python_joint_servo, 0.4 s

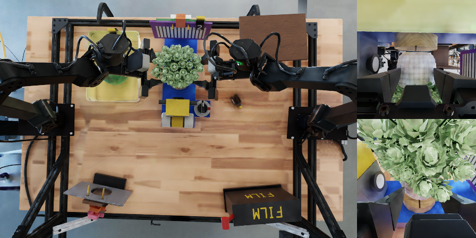R joints -30 101 41 35 -26 -12, 157 -36 106, 2 92 -38, 100 -3 0, 52. L joints 33 99 40 33 31 14, 159 48 104, -2 -92 -39, 100 -1 -2, 52. Camera -14 -5 737, 3 2 -100, 2 -100 -2
right.servo_j([-0.521, 1.764, 0.709, 0.616, -0.453, -0.212])
right.gripper.move(0.052)
left.servo_j([0.572, 1.725, 0.690, 0.572, 0.533, 0.236])
left.gripper.move(0.052)

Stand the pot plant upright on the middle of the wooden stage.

right.servo_j([-0.515, 1.783, 0.708, 0.640, -0.453, -0.216])
right.gripper.move(0.050)
left.servo_j([0.568, 1.746, 0.690, 0.596, 0.532, 0.246])
left.gripper.move(0.050)
